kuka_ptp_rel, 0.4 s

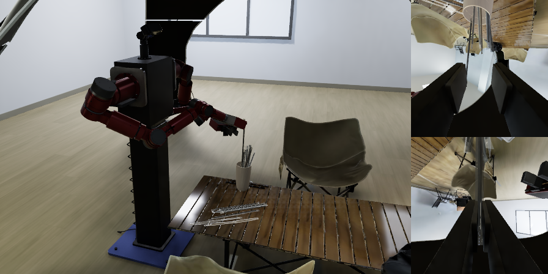R joints 147 -115 44 57 34 -50 -7, 510 84 381, 42 78 -47, -88 47 -1, 4. L joints -71 -66 134 -119 33 14 133, 425 218 286, 75 -63 -21, 61 78 -16, 31. Camera 952 -1674 976, -32 88 -34, 94 34 0

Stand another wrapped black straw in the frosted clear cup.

R: PTP_REL {A1 -4.62, A2 -1.25, A3 -2.33, A4 -12.59, A5 3.23, A6 11.36, A7 -8.35}
R: GRIP(3.4)
L: GRIP(29.3)
